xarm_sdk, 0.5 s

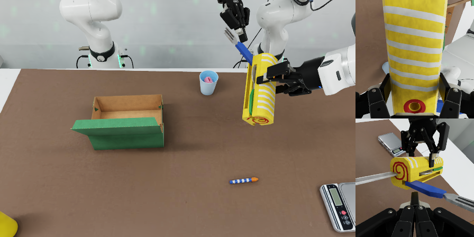R 402 148 391, 70 33 -64, 65 -65 38, 0. L 527 207 326, -32 -68 -66, 9 -71 70, 69. Camera 1064 -33 896, -59 -1 -81, -1 100 0
right.set_servo_cartesian([401.6, 147.7, 391.2, 149.0, -42.1, 67.0])
right.set_gripper_position(4)
left.set_servo_cartesian([526.9, 207.3, 325.7, 133.4, 16.8, -9.9])
left.set_gripper_position(667)

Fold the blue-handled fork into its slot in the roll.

right.set_servo_cartesian([421.5, 144.6, 390.3, 148.6, -41.2, 66.5])
right.set_gripper_position(2)
left.set_servo_cartesian([527.0, 207.3, 325.7, 133.5, 16.8, -9.9])
left.set_gripper_position(279)
